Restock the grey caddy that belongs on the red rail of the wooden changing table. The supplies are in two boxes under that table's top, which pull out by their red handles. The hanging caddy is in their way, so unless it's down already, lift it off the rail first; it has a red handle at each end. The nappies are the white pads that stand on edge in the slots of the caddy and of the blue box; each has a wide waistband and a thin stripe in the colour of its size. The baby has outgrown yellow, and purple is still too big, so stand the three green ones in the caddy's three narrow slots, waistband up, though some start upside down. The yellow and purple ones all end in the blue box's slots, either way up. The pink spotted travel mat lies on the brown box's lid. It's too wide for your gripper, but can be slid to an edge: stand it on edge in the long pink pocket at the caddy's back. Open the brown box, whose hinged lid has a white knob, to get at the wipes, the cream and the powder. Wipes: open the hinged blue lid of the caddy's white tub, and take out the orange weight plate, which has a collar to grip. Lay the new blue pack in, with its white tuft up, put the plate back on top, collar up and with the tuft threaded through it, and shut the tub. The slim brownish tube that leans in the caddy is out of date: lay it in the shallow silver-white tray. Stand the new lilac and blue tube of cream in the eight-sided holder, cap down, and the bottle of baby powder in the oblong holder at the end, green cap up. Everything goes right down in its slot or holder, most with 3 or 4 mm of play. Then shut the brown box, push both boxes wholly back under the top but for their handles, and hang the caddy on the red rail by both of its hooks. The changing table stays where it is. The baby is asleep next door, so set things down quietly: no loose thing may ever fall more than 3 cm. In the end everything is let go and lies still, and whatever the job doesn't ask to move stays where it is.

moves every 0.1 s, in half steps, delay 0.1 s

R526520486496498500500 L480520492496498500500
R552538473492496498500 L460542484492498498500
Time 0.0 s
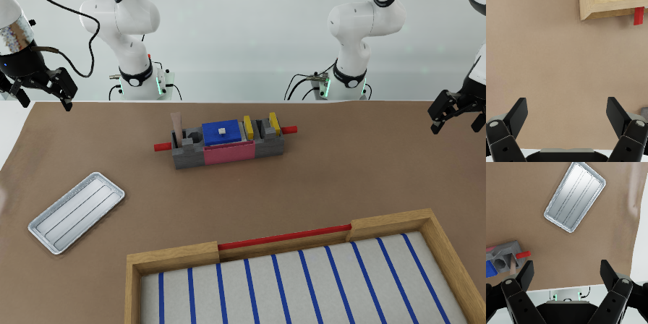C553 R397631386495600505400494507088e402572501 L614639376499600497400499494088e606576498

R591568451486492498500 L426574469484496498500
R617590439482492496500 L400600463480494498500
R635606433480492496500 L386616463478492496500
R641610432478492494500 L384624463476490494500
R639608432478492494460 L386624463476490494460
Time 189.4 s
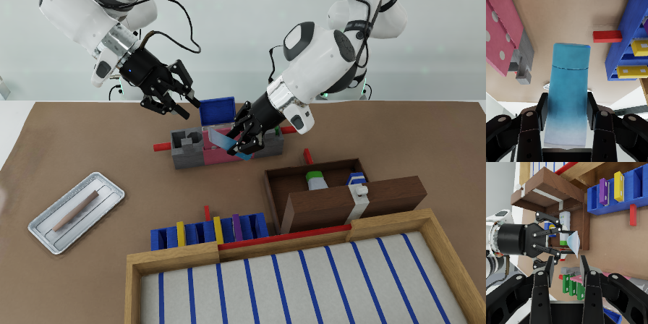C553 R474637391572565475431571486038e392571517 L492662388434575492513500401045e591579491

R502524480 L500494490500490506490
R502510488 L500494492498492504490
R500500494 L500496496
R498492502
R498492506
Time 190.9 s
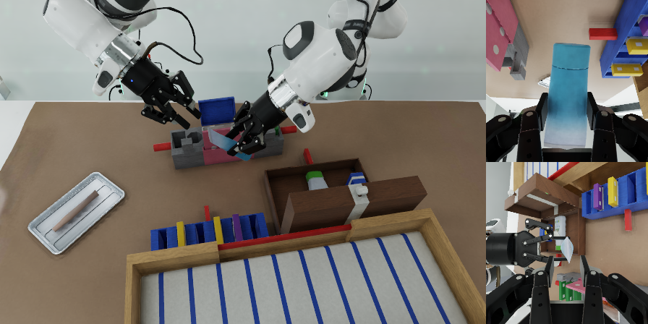C553 R474640387571566473430570488038e394571514 L492661386433573488517500402045e591579492

R498506508
R498506508
R500504506
hold
hold
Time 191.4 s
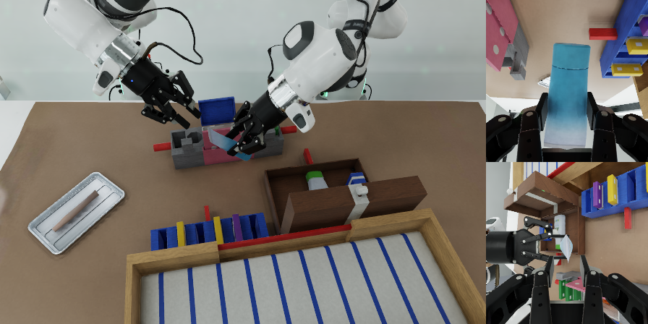C553 R474641388571566474430570488038e394571514 L492661386433573488517500402045e591579492

hold
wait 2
R516514496496500500500
R530526492492500498500
R530526490492498500500
R534536482490498502500
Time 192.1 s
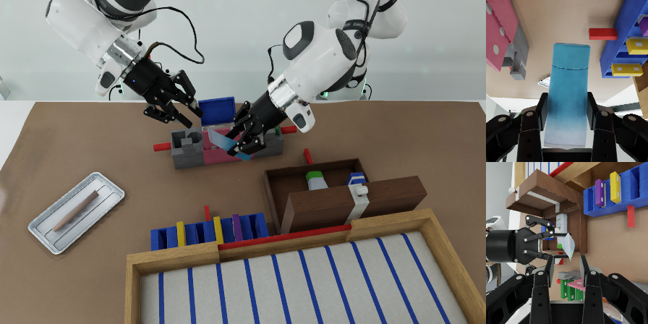C553 R476642389572565474431572488038e394571514 L492661386433573488517500402045e591579492

R532538476490500504500
R534540468490500504500
R530540468492500506500
R526538468492500506500
R524532466492502506500
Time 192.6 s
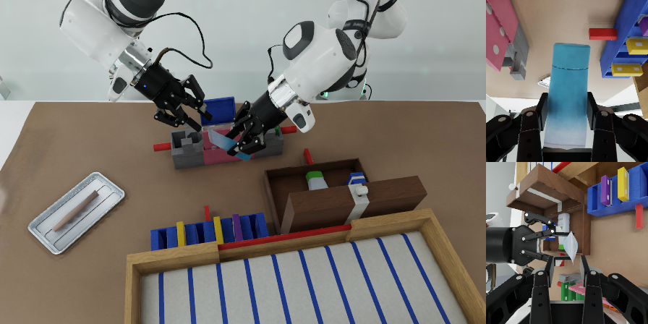C553 R481646389573563474432572486038e395571512 L492661386433573488517500402045e591579492

R524526466492502504500
R524524466492500504500
R524524466494500504500
R524526464494500506500
R520520462492500506500
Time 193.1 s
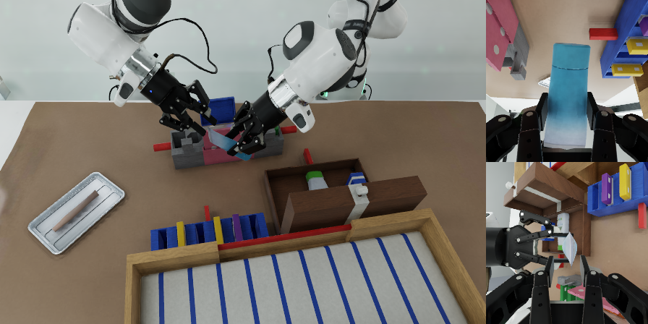C553 R483649389573563474432572487038e397571510 L492661387433573488517500402045e591579492

R518516462492500506500
R516512464492500504500
R514510464492500504500
R514510466492500504500
R514510466492500504500
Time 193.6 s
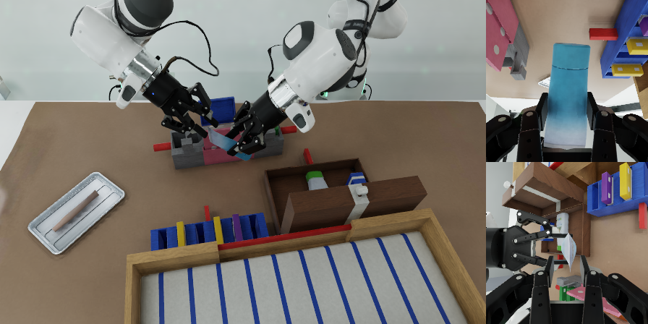C553 R483650389573563473432572486038e398571509 L492661387433573488517500402045e591579492

R514512470494500504500
R510512478
R506508486
R502502494
R498496500
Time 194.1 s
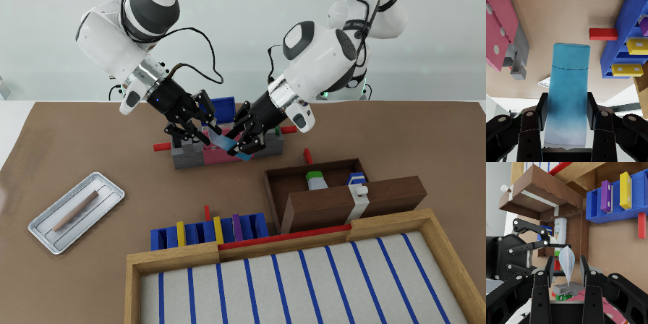C553 R486652384571564471431570484038e401571506 L492661387433573488517500402045e591579492

R496492506
R496494508
R496494508
R496494508
R496494508
R496494508
R496496508
R496498508
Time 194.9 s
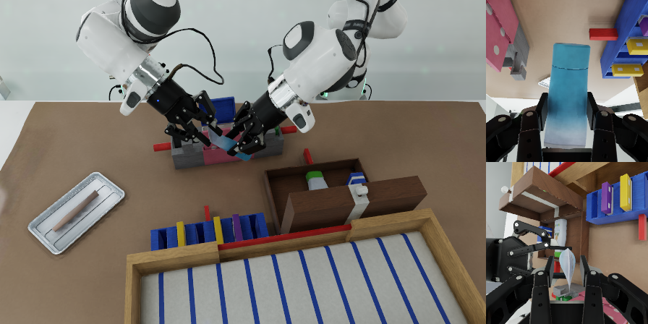C553 R486651384571564471431570484038e402571505 L492661387433573488517500401045e591579492

R496500508
R496504508
R496504508
R496504506
R498502504
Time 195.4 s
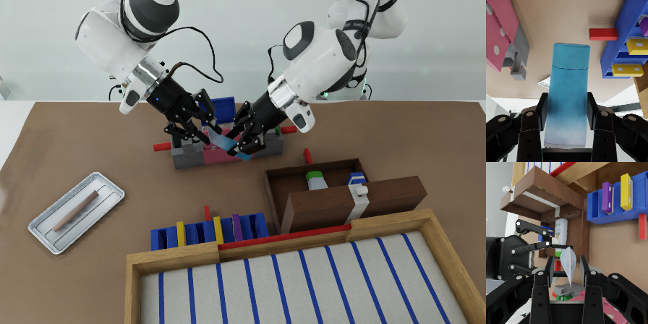C553 R486651384572564471431570484038e401571506 L492661387433573488517500401045e591579492

hold
hold
hold
hold
R500500498500502500462
R500500498500502500462
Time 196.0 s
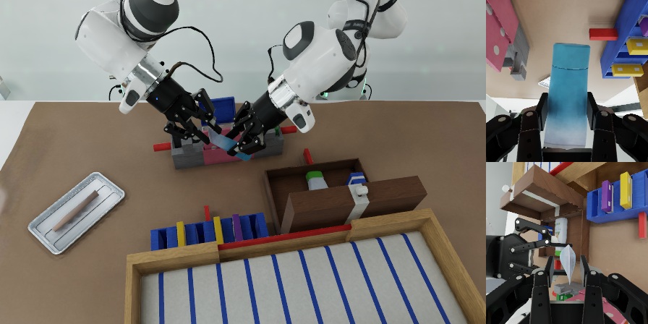C553 R485651385572564471431571484036e401571506 L492661387433573488517500401045e591579492

R500500498500502500464
R500500498500500500481
R502498500502500500491
R502498500502500500492
R502498500502500500492
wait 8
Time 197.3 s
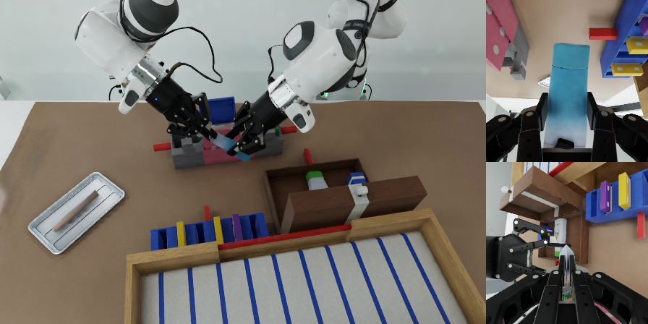C553 R485651385571564471431571485009e401571506 L492661386433573488517500401045e591579492

hold
hold
hold
hold
hold
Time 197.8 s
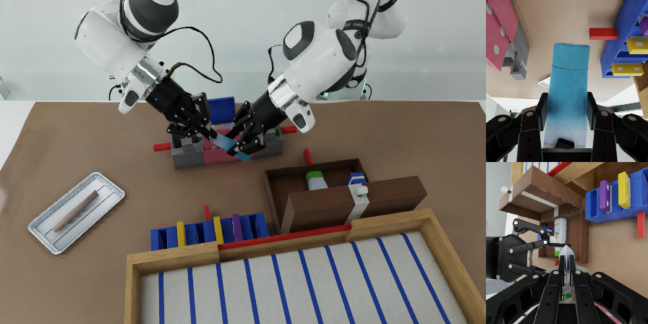C553 R485651385571564471431571485009e401571506 L492661386433573488517500401045e591579492

hold
hold
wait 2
L500502500500500500517
L500502500500500500517
L500502500500500500517
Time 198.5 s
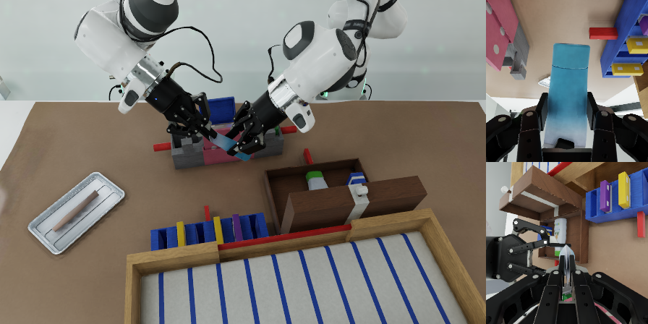C553 R485651385571564471431571485009e401571506 L492661386433573488517500401048e591579491

L500502500500500500515
R494504494
R492508494
R492508494 L500496500
R492508494 L500496500
R492508494
R494508494
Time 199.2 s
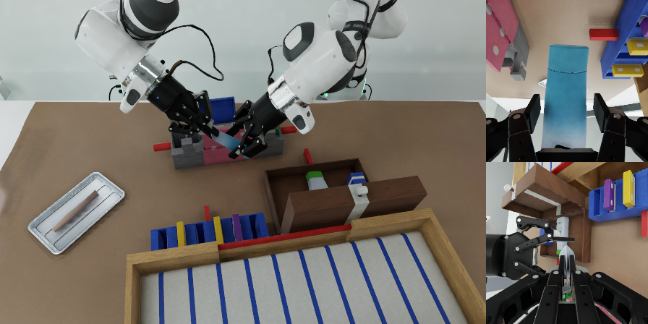C553 R486650385572563472431571484009e401571506 L492662386433573489517500401063e591579491

R494508496
R496508498 L516482504
R498508500 L532466506
R492498504 L566468505494518490512
R486486508500500502492 L596478509488536482512
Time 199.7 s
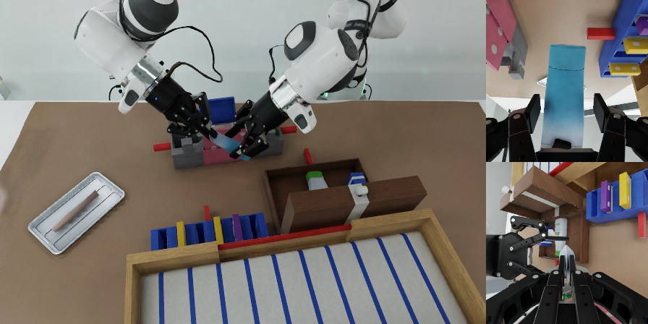C553 R485651384571564471431571485009e401571507 L493660385433573488517499401063e592579491

R482464520504498512492 L622512503480558468511
R476442534508498520492 L634542495474572460500
R473398558516496532492 L632564489471582454500
R473364578522496540492 L626576485471588454500
R459356608525496550492 L618580481471590454500
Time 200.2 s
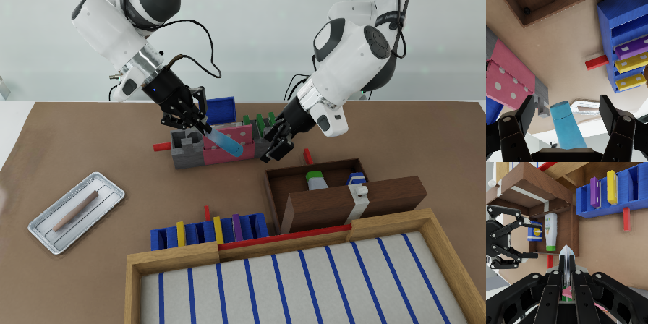C553 R481646388562575475421561488009e399571510 L516664384449586498476484404074e595578492

R445366625525496556492 L616584477471590454500
R432412647517494556492 L618584477471590452500
R424452657509494554492 L620582479471592452500
R428522641493494550492 L622578479471590452500
R435574627479494546492 L624580481469590452500
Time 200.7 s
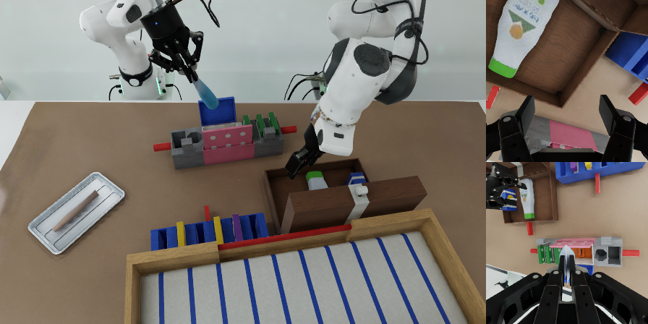C553 R473628411533594488406532490009e393571524 L539679379479598500422483440074e596580486

R447630593470494538492 L606570487472574460500
R457664564464496534492 L586560497478560468500
R464662538464496526492 L562542505484542476500
R468648526466498522492 L548528507488532482500
R472608516474498516492 L532514508492518488500
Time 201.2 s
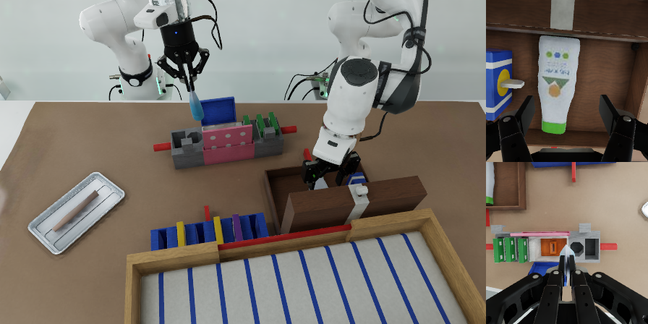C553 R468651424512596473402507483009e390574537 L555691375499599489402497479074e597581485

R476574512480500510492 L522504510496510494500
R478544506486500506492 L518500512498506496500
R482528502490502504492 L516498512
R484518500492502502492 L516498512
R486512500494502502492 L516498512
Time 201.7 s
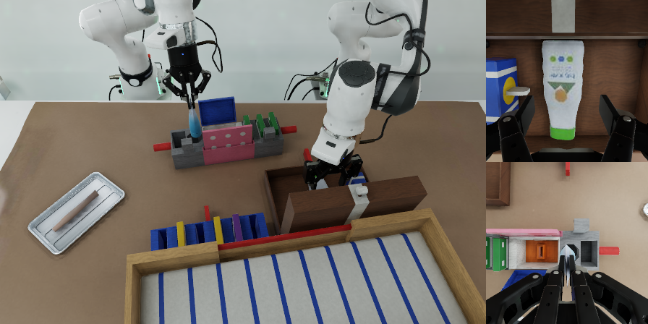C553 R466666425507594466402501481009e392574539 L557692375501599488401499485074e597581485

R488506500494502502492 L514498512
R490500498494502502492 L510498510
R492496498494502502492 L504498508
R492496498494502502492 L500498504
R492496498494500502492
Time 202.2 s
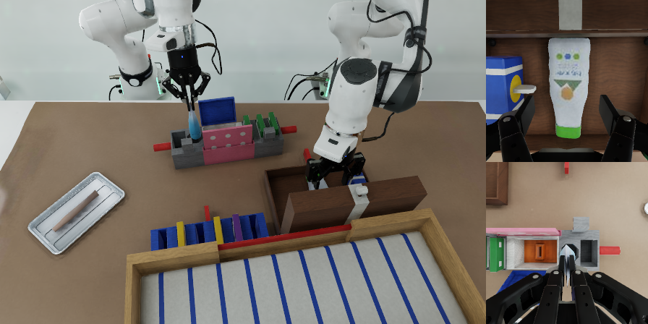C553 R466668426507594466402501482009e393574539 L559692376502599487401500485074e597580487

R490496498494500502492
R490496498 L496502498
R492496500 L496502498
R494494502 L496502498
R496494504 L498502496
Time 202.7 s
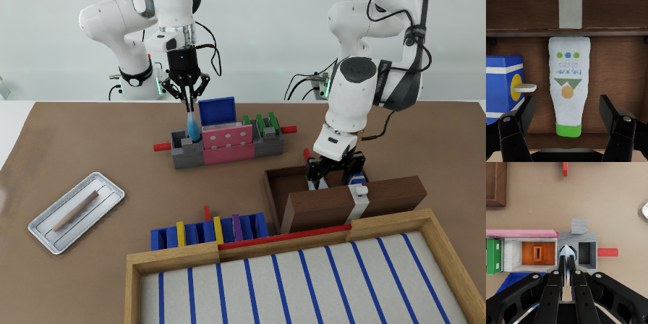C553 R465668425506593464402500482009e393574540 L559692377502599487401500486074e597580487

R496494504 L498502496
R498496504 L500502496
L498502496
L498502496
L498502496
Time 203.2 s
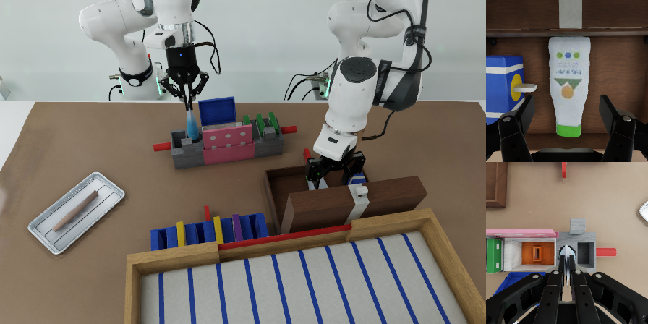C553 R464667425507592463402500482009e392575541 L559692377502599487401500486074e597580487

L498502496
L498502496
L498502496
L498502496
L498502496
L498500496
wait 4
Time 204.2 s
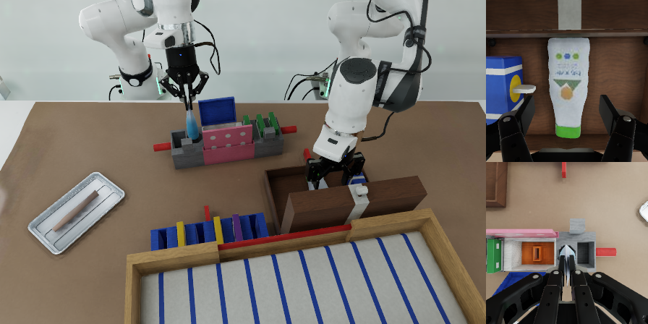C553 R464667425507592463402500482009e392575541 L559692376502599487401500486074e597580487

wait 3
R502502498504498498492 L500518502
R502502496506498494492 L500536500
R504502496506498494492 L502560498
R504502496506498494492 L502572496
R506502498504496496492 L502566498
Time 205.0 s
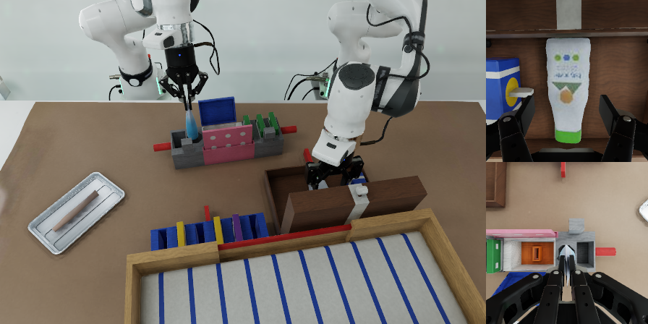C553 R464667425507593463402500482009e392575541 L558696375502599487401500486074e597581484

R508502498504496496492 L502558500
R508502498504496496492 L502546502498494500500
R506502498504496496492 L502536504496494500500
R506502496 L502526504
R504500496 L502522506
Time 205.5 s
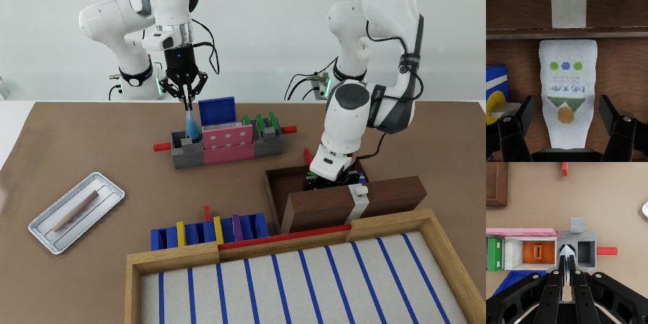C553 R464668425508593465402502481009e392575541 L558706374502599488401500486074e596584478

R506498496 L504520506
R506496496 L504520508
R504496496 L504522508
L504522508
L502518508
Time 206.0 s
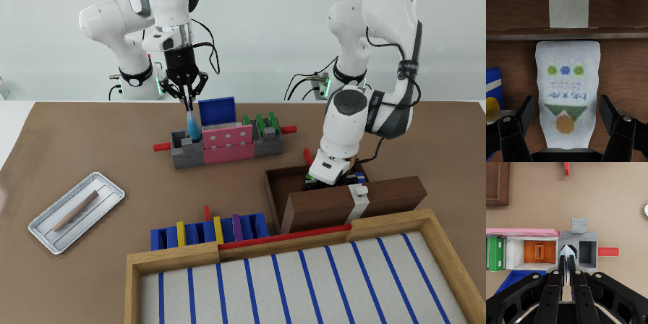C553 R465667425509593465402502481009e392574540 L559710373502599487401500486074e596585476

L502512508
L502506508
L504502508
L504502508
L504502508
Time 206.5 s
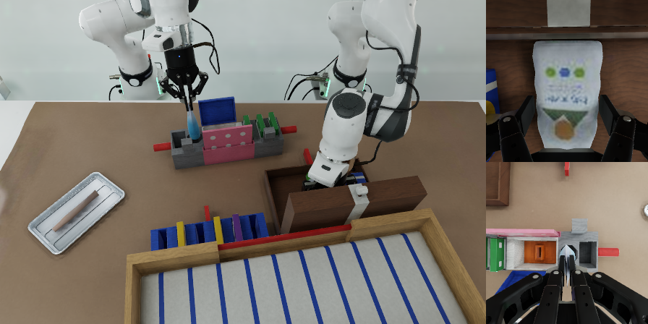C553 R465667425509593465402502481009e392574540 L558712373502599487401500485074e596586475

L504500508
L502496508
L502494506
L502492504
L502492504
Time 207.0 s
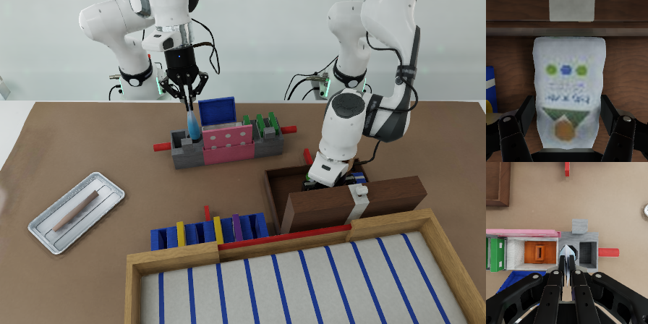C553 R465667425509593465402503481009e392574540 L559713374502599486401500484074e596586475

L502494502
L502496502
hold
hold
hold
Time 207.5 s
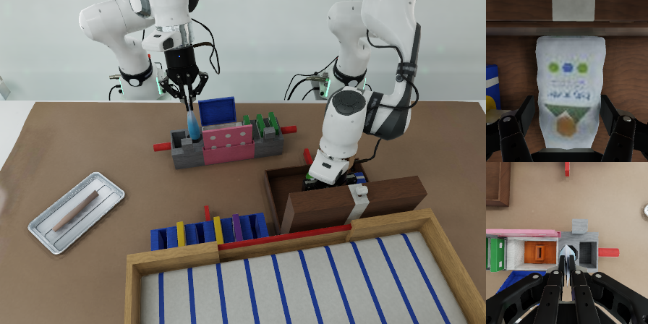C553 R465667425509593465402503481009e392574540 L559712374502599486401500484074e596585476

hold
R498508500 L500502500502500500460
R498512500 L500502500502500500460
R498518500 L500502500502500500460
R496522502 L500502500502500500460
R496520502 L500502500502500500460
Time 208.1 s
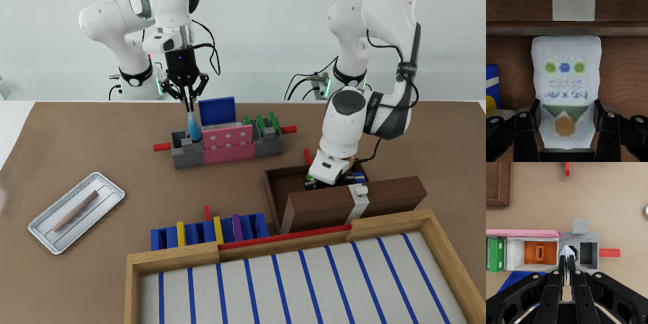C553 R465668425510593465402503480009e392574539 L559711374502599486401500484054e596585476

R496518502 L500502500502500500460
R496514502 L500502500502500500460
R494510502
R494508502 L500484500
R494506502 L500466500
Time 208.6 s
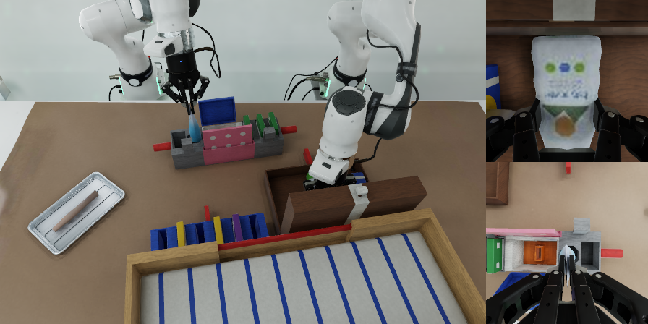C553 R465671425510593466402503480009e393574538 L559711374502599486401500484054e596585477

R494506502 L500446500
R494504502 L496434496
R494504502 L492428494
R494504502 L490434496
R496502502 L488450498
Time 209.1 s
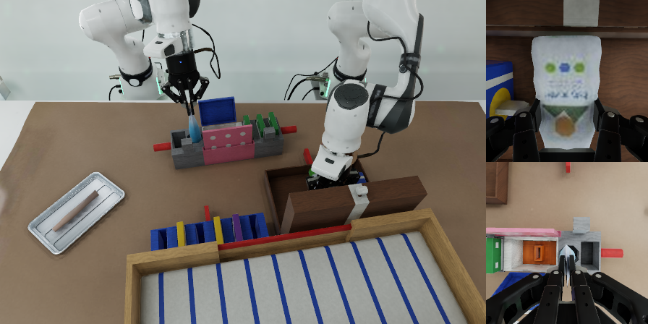C553 R465671425510593466402503480009e393574538 L560705375504599487402502483054e596584479

L486458498498504504490
L486464498500506504490
L484466498500506504490
R498496500 L486464496500506504490
R498496500 L484460496500504506490
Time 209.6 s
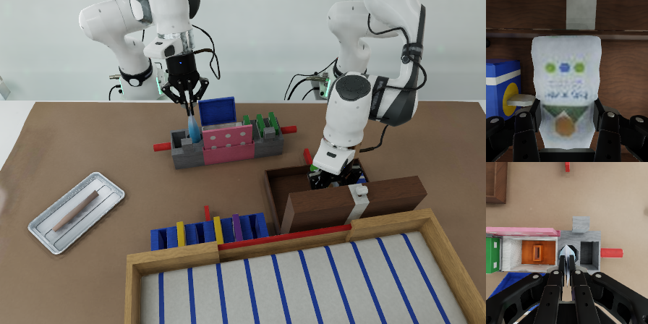C553 R465672425509593465402503480009e393574538 L561701375505599487402503483054e596582482

R498496500 L484460496498504506490
R498496500 L486466496498504506490
R498496500 L486472496498506504490
R498496500 L486478498500506504490
R498496500 L486480498500506504490
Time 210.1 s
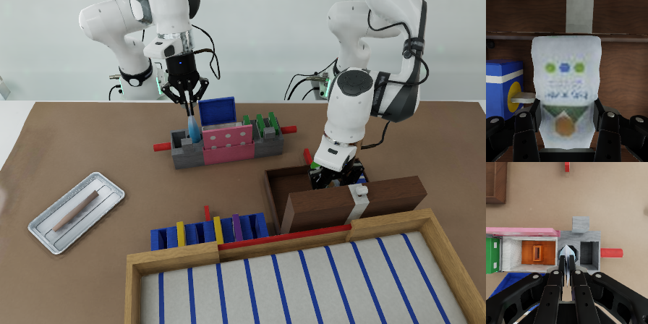C553 R465672425509593465402503481009e393574538 L561698375505599487402502483054e596582483

R498496500 L486480498500504504490
R498496500 L486480496500504506490
R498496500 L488482496
L494488498
L500494498
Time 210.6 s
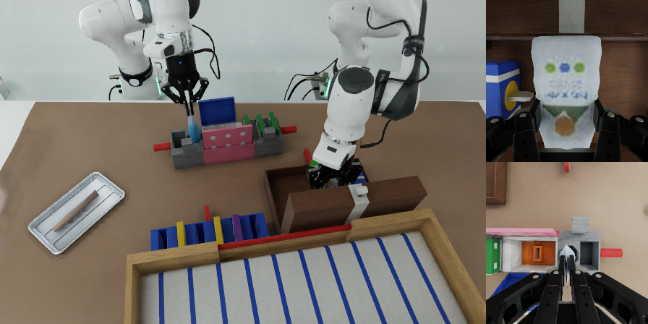C553 R465672425509593465402503481009e393574538 L559696374503599487401500484054e596581484

hold
L504502500
L502504500
L502504500
hold
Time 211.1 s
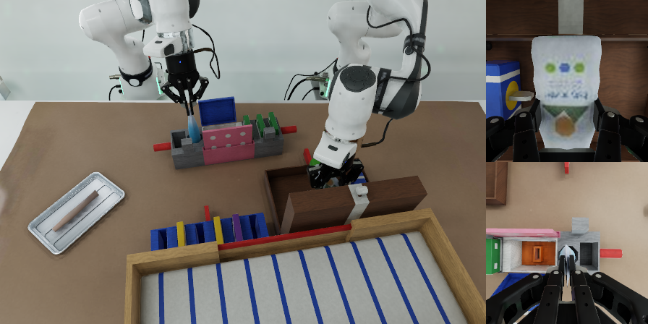C553 R465671425509593465402503481009e393574538 L559695374502599487401500484054e597581484

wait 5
R500518502 L472490506506482508490
R500536502 L446478511512464516490
R500554500 L416462515518444524490
R504568496 L396448513522432528490
R508568492 L386442513524426530490
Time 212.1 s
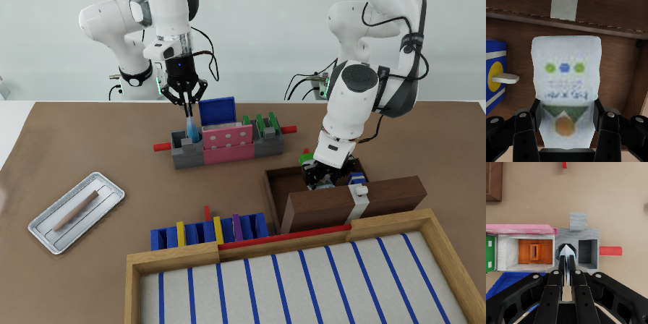C553 R463675426509593465402502481009e393574538 L552693377494600493406492468054e596581484

R510568492 L382442511526422532490
R510560492 L382444511526420532490
R510554494 L384448509528420532490
R510542494 L386450509528420532490
R510532496 L386450511528420532490
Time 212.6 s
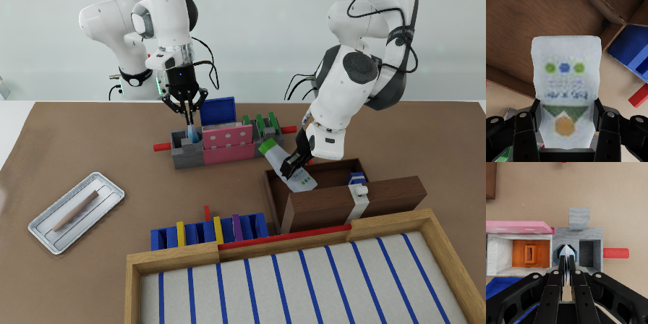C553 R463682425509593464402502481009e396573535 L530682382473596501434482427054e594581485

R510526496504500500516 L386448511528420532490
R510522496502500500516 L384446511528418532490
R510520496502500500516 L386442511526418532490
R510520494502500500506 L388440513526418530490
R510516492 L410450513522430526490
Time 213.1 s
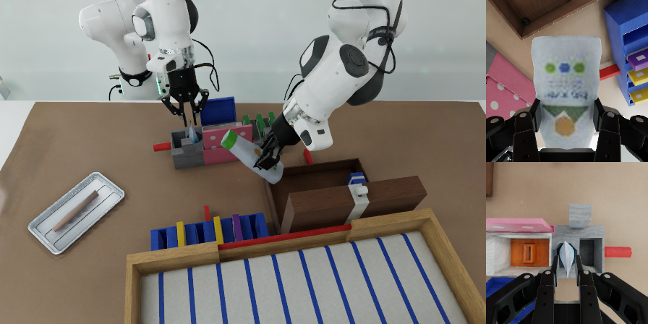C553 R464684426509593464402502481025e397572534 L505671385449586500484490402054e592581486

R508512492 L432460513518440520490
R506506492 L458474512514454514490
R506498494 L474482508510464510490
R502474502 L486486504506472506490
R500452510 L492490502504478504490
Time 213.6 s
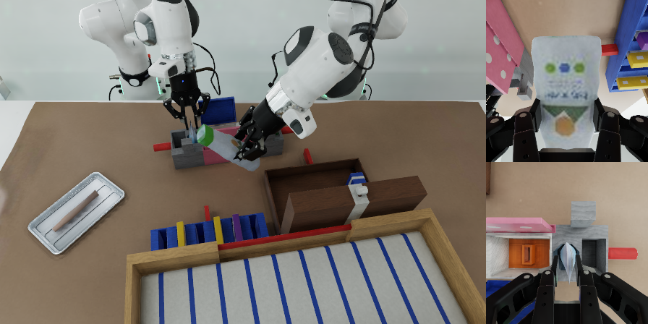C553 R464687425509593465402502481025e398572531 L495666387441580494508499400054e591580489

R498422510506500500523 L498492502502482502490
R494396512514500502523 L500494504502486500490
R500376480530502496521 L502494504500488500490
R509370450544504490509 L502494504500488500490
R519372418546504477500 L502494502500490500490
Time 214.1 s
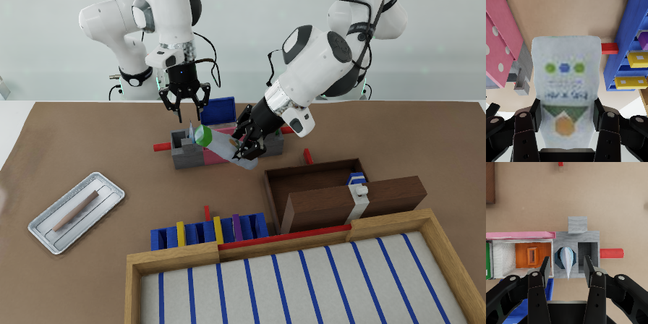C553 R463671421506596472401502486048e397572530 L494665387440580493512500401054e591580489

R529384396542504466500 L502496502500490500490
R541398386529502446500 L502496504500492498490
R547404385515502430500 L504498502
R547408395497500416500 L506498500
R543402404483498410500 L506500498
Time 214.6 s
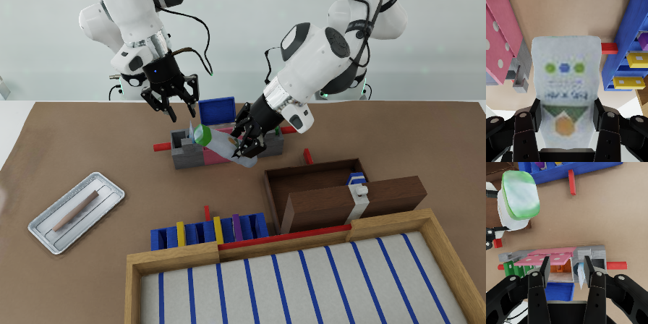C553 R467651398536592484407536495049e397571519 L493664387440580491517501401054e591579491

R535416434479498422500 L506502496
R528432458481496438500 L502504496
R526452480486496456500
R526464494488494468500
R524476502492494478500
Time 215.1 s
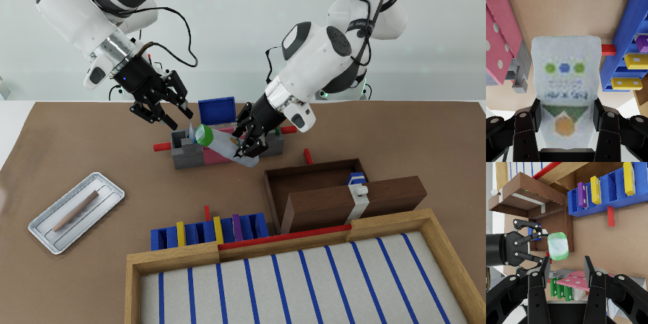C553 R469640386565571474425566492049e395571515 L494664387441580490517501401054e591579491

R522484508494494484500
R520488512496494488500
R518488512496492490500
R516488514496492490500
R516488514496492490500
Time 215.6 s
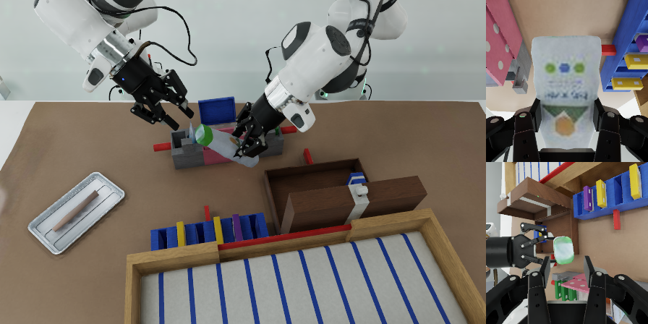C553 R470640386567569473427568491049e395571515 L494665387441580490517500401054e591579491

R514490512496494490500
R508492512498496494500
R502494512
R500496510
R498496510
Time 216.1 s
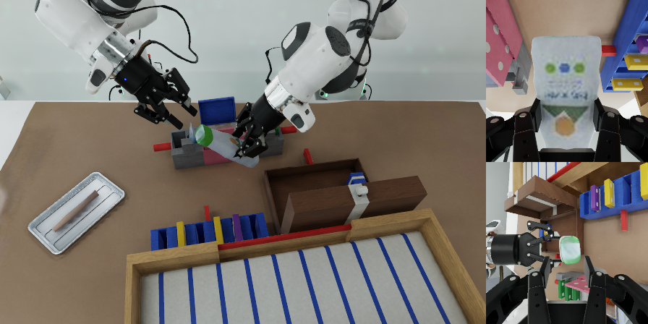C553 R472639386570567474429570489049e394571514 L494665387441580490517500401054e591579491

R498494510
R498494508 L498496498
R498494508 L498496498
R498496506 L498496498
L498496498
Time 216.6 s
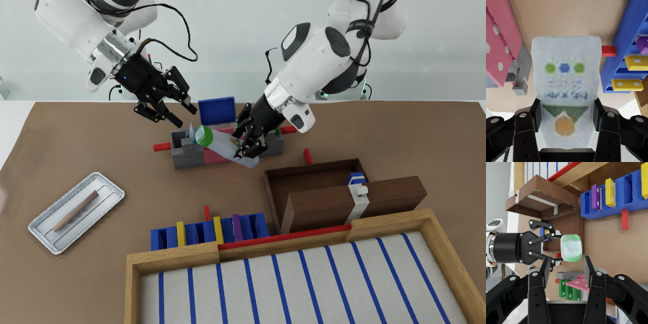C553 R471638387571566474430570488049e393571515 L494665387441580490517500401054e591579491

hold
hold
hold
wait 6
R512518490500498496500
R524532484498496494500
